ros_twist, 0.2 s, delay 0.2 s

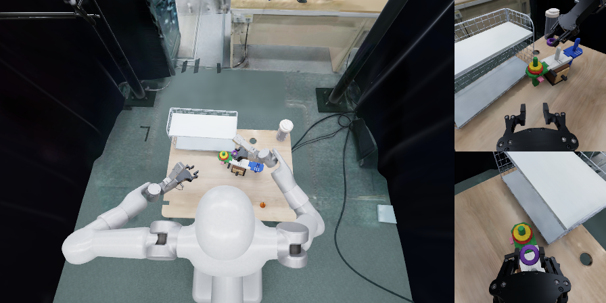R 472 -29 213, 38 60 -71, 85 -53 1, 35. L 364 195 216, 62 -63 -47, -71 -70 0, 31. Camera -17 -4 1415, 38 2 -92, 3 -100 -1

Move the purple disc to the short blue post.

right_twist: {linear: {x: -0.068, y: -0.213, z: -0.017}, angular: {x: 0.00, y: 0.00, z: 0.00}}
right_gripper: {position: 0.000}
left_twist: {linear: {x: 0.000, y: 0.000, z: 0.000}, angular: {x: 0.00, y: 0.00, z: 0.00}}
left_gripper: {position: 0.032}
